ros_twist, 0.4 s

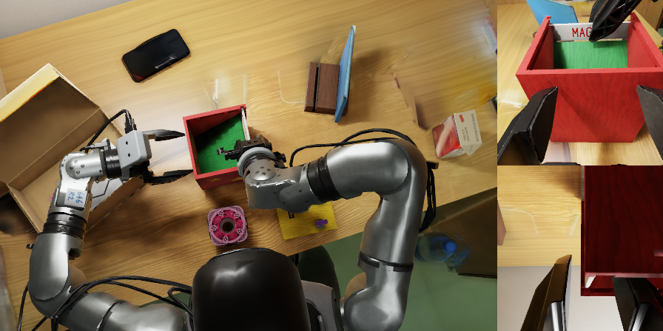R 297 -23 116, 59 3 -81, -6 100 0, 25. L 294 97 119, 7 -96 -28, -100 -7 0, 59. Camera 97 10 942, 19 -3 -98, -15 -99 0

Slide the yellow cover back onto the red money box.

right_twist: {linear: {x: -0.026, y: -0.009, z: 0.103}, angular: {x: 0.08, y: 0.05, z: -0.07}}
right_gripper: {position: 0.026}
left_twist: {linear: {x: 0.000, y: 0.000, z: 0.000}, angular: {x: 0.00, y: 0.00, z: 0.00}}
left_gripper: {position: 0.060}
